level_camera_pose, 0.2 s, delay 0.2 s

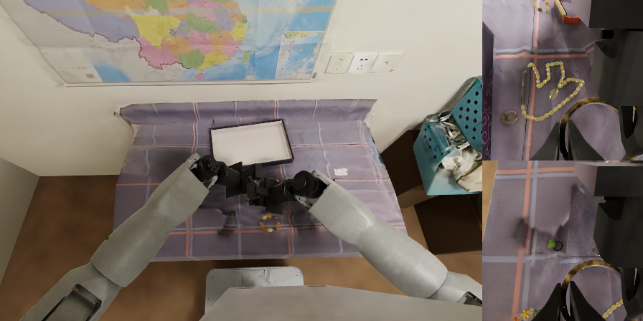R 36 752 206, -67 74 -2, -3 0 100, 8. L 34 752 261, 67 75 1, 2 0 -100, 7. Base. Head 0 65. Camera 859, 0 90 43, 100 0 0
R509688301433574498497500600008 L509688315567575501502500400007 B500500500 E500500

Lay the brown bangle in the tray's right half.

R509688301433574498497500600000 L509688315567575501502499400020
